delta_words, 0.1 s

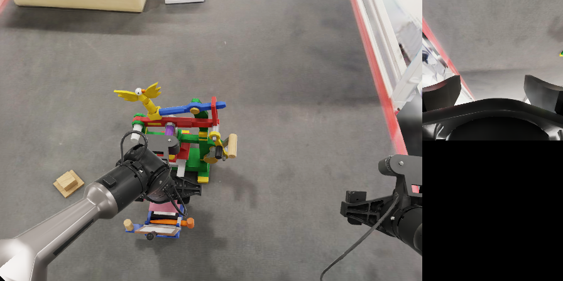R 291 563 254, 1 79 62, -100 -1 4, 85. L -99 692 325, 3 97 26, -100 1 7, 65. Camera 795, 0 83 56, 100 0 0

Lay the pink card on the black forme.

R right 0 tipaway 0 open 1 L left 3 down 11 near 4 tipnear 1 tipleft 1 close 4
